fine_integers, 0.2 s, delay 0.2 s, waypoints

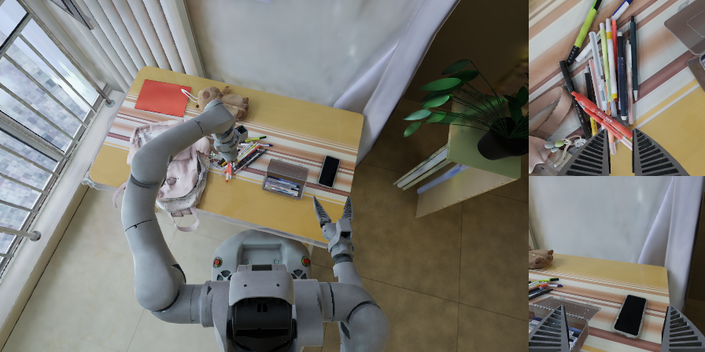R 335 -265 198, 93 -1 -38, 0 -100 1, 119. L 533 131 95, 0 0 -100, -76 -65 0, 29. Camera 52 2 1277, 33 -1 -94, -1 -100 1
33458,-26529,19767,26008,7,17486,11855,53343,13085,9477,-28492,13226,-50,2945

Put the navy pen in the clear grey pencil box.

33458,-26529,19767,26008,7,17486,11855,53657,12262,7836,-28620,13141,-225,3048
